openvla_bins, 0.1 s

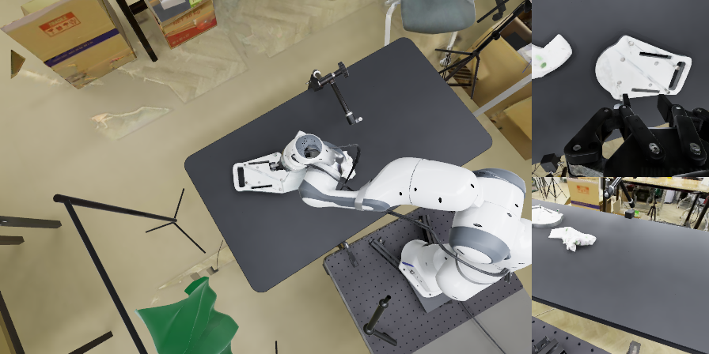R 66 -39 1123, -14 13 98, -96 22 -17, 41. Camera 1300, 0 -22 -97

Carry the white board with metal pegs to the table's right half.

109 130 139 127 126 133 129
